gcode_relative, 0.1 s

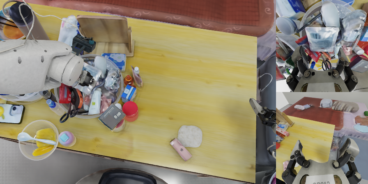R 456 -342 237, 92 26 -29, 28 -96 1, 126. L 456 253 126, 26 6 -96, -22 -97 -12, 105. Camera 172 2 890, 33 6 -94, 17 -98 0

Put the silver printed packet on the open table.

T2 G91 G1 X0.7 Y0.7 Z-2.8 A0.0 B0.0 C0.0 S106.0
